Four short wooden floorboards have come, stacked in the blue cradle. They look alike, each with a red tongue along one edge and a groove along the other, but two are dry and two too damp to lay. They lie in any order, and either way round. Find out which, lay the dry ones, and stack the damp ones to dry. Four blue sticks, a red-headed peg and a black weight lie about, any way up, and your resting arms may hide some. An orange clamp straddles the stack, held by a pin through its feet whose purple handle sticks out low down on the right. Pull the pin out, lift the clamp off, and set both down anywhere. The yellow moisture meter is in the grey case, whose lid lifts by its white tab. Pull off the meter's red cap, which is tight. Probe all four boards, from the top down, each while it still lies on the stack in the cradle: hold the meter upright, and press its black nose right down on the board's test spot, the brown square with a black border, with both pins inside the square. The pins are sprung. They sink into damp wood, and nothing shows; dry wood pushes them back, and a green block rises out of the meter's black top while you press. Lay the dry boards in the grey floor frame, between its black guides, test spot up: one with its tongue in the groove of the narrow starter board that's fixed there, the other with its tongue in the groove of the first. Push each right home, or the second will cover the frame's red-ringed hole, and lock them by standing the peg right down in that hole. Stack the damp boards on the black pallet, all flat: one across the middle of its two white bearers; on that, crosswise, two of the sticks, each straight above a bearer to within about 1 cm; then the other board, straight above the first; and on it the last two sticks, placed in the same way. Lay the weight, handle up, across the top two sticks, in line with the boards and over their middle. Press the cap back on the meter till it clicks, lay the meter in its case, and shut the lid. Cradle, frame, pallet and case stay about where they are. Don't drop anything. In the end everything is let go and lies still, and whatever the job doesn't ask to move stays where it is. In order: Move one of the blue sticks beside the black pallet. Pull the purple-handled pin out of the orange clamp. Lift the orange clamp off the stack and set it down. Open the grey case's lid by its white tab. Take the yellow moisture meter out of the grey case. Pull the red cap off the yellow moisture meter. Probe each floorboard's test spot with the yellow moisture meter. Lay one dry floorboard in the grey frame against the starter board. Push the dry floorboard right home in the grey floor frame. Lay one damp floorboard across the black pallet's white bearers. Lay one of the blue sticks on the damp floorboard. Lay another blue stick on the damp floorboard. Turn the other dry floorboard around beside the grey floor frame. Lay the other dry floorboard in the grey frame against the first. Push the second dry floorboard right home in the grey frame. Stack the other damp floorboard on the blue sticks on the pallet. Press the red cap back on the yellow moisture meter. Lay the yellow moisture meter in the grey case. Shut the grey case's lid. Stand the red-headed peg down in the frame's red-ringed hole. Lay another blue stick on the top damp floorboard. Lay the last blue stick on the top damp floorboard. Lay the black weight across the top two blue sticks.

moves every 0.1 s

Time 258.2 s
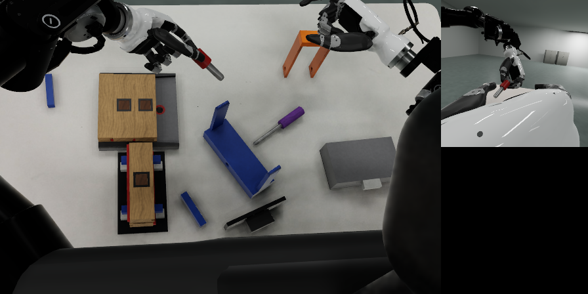C565 R556642371402485484485489598055e643638295 L515658361595530490488563577021e446596294

hold
hold
L498507500500500503490e502499502
L495522500501500509490e506500505
L492539501502501516490e511500509
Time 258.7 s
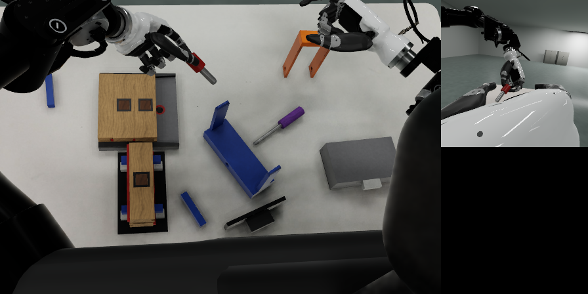C565 R556642371402485484485489598055e643638295 L512664362592539492481561577021e448596295

L489552501504502522490e516501513
L485557501508504526490e520501515
L483555501511507527490e523501515
L483547503514511527490e525501515
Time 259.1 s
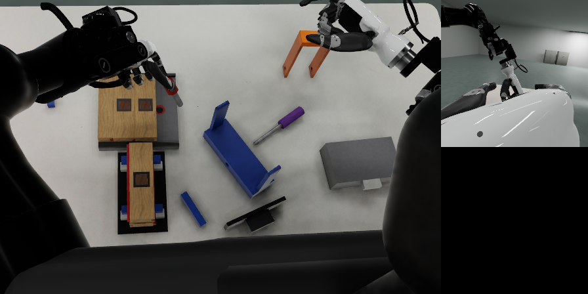C565 R556642371402485484485489598055e643638295 L502688363569572496466538586021e455597301

L488536504516515525490e526501515
L494526504516517521490e526501513
L500518503515518517490e524501511
L505512502513517514490e521502509
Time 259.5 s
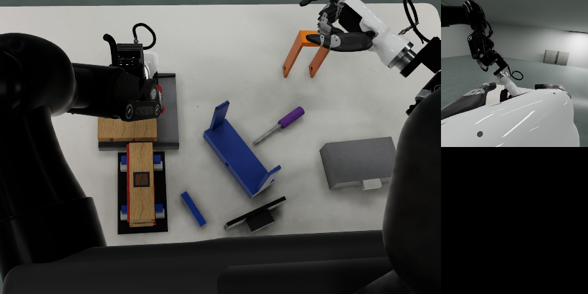C565 R556642371402485484485489598055e643638295 L498698365544590502480507598021e464597305

L506508500510514510490e517502506
L505504499505509505490e511501504
L504502499501504502490e505500502
L502500500
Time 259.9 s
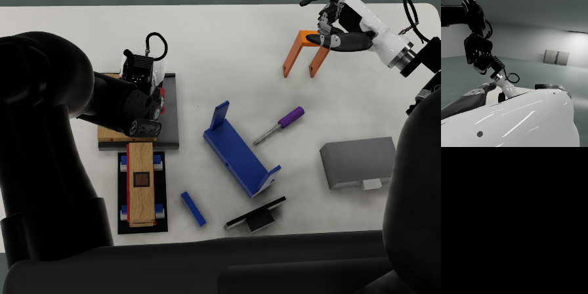C565 R556642371402485484485489598056e643638295 L499700365538592504490500600021e468598307

hold
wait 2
L501502500502500501490
L502504501503500501490
L502507499502500502490
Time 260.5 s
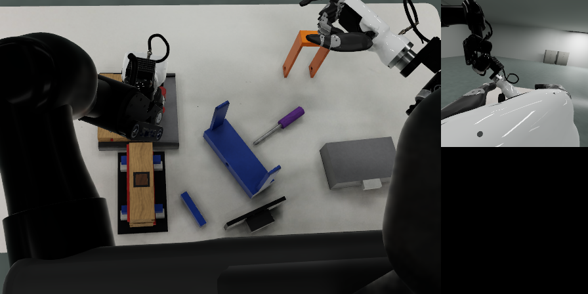C565 R556642371402485484485489598056e643638295 L500700366538592507491497599021e469598307

L500506499502500502490
L501505499
L500505499
L500505499
